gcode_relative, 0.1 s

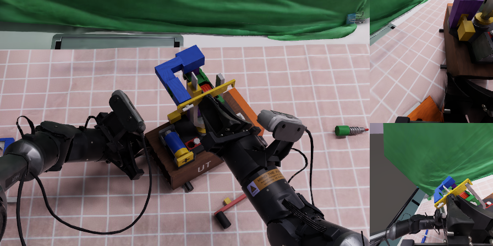R 378 -15 247, 86 52 -1, 35 -60 -72, 15. L 420 102 35, 39 -60 -70, -84 -54 0, 7. Camera -1 14 861, 49 1 -87, 3 -100 0

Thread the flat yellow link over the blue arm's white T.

T1 G91 G1 X0.3 Y0.1 Z-1.8 A2.7 B1.5 C-0.1 S0.0
T2 G91 G1 X0.0 Y0.0 Z0.0 A0.0 B0.0 C0.0 S0.0
